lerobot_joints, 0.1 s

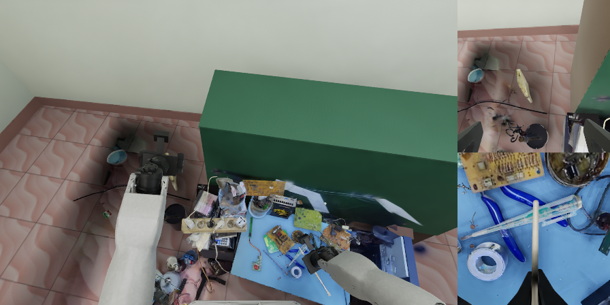R joints -8 -37 60 62 -46 -32 -4, 329 -283 68, 12 6 -99, 44 -90 0, 5. L joints -5 10 0 -107 -1 51 2, 591 282 502, 78 7 -62, -3 -99 -16, 89. Torso joints -393. Base. Camera 158 59 1149, 57 1 -82, 0 -100 -1
{"right_j1.pos": -7.8, "right_j2.pos": -36.8, "right_j3.pos": 60.3, "right_j4.pos": 61.9, "right_j5.pos": -46.3, "right_j6.pos": -31.9, "right_j7.pos": -4.1, "right_grip.pos": 6, "left_j1.pos": -5.2, "left_j2.pos": 9.8, "left_j3.pos": -0.1, "left_j4.pos": -107.3, "left_j5.pos": -0.7, "left_j6.pos": 51.1, "left_j7.pos": 1.5, "left_grip.pos": 99, "t1.pos": -392.8, "forward.pos": 0.0, "left.pos": 0.0, "turn_left.pos": 0.0}

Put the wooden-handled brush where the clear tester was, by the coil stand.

{"right_j1.pos": -7.2, "right_j2.pos": -37.8, "right_j3.pos": 60.2, "right_j4.pos": 59.7, "right_j5.pos": -46.4, "right_j6.pos": -29.3, "right_j7.pos": -2.3, "right_grip.pos": 0, "left_j1.pos": -5.2, "left_j2.pos": 9.8, "left_j3.pos": -0.1, "left_j4.pos": -107.3, "left_j5.pos": -0.7, "left_j6.pos": 51.1, "left_j7.pos": 1.5, "left_grip.pos": 99, "t1.pos": -392.8, "forward.pos": -0.1, "left.pos": -0.1, "turn_left.pos": 0.0}
